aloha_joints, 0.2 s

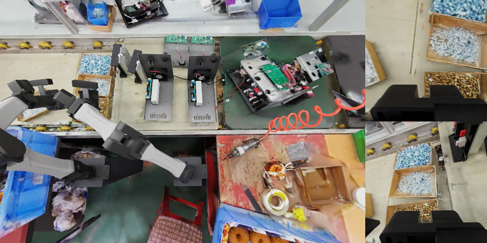R joints 58 142 126 -39 28 56, 355 233 123, 67 19 -72, -2 -96 -26, 0. L joints 29 108 69 -29 14 21, 348 415 84, 44 -2 -90, 8 -99 7, 0. Camera 82 -227 853, 23 0 -97, -1 -100 0
[0.502, 1.877, 1.204, -0.503, 0.239, 0.360, 0.00, 1.011, 2.474, 2.201, -0.687, 0.488, 0.977, 0.00]

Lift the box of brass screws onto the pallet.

[0.502, 1.877, 1.204, -0.504, 0.241, 0.360, 0.18, 1.009, 2.493, 2.235, -0.723, 0.492, 0.973, 0.18]
